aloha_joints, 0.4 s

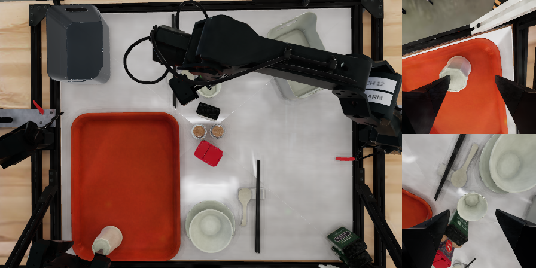R joints -17 134 126 -79 1 43, 137 -14 101, 2 6 -100, 50 -87 -4, 77. L joints -62 103 75 -62 1 44, -283 306 80, -1 -1 -100, 26 97 -1, 75. Camera 6 -9 697, 0 3 -100, -1 -100 -3
[-1.078, 1.792, 1.303, -1.081, 0.014, 0.763, 0.93, -0.292, 2.338, 2.195, -1.377, 0.015, 0.751, 0.97]

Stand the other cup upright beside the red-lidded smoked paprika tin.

[-1.020, 1.834, 1.451, -1.201, 0.018, 0.820, 0.94, -0.292, 2.354, 2.277, -1.449, 0.015, 0.751, 0.97]
